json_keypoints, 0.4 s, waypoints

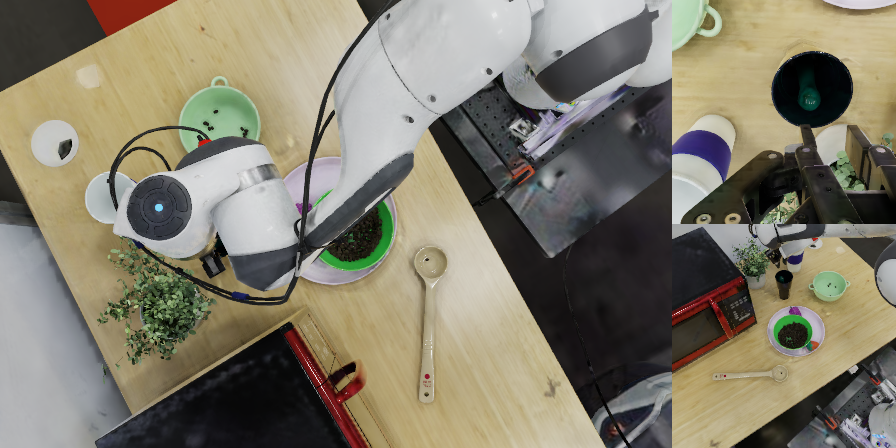R 678 -101 200, 10 -1 -100, 12 99 0, 28. Camera 534 69 1169, -4 -6 -100, -80 60 0
{"arm": {"points": [666.6, -99.3, 319.4, 675.5, -125.0, 200.1, 681.1, -76.8, 200.0]}}

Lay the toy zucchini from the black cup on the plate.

{"arm": {"points": [660.2, -105.4, 255.3, 674.1, -130.3, 136.3, 675.7, -82.1, 136.2]}}
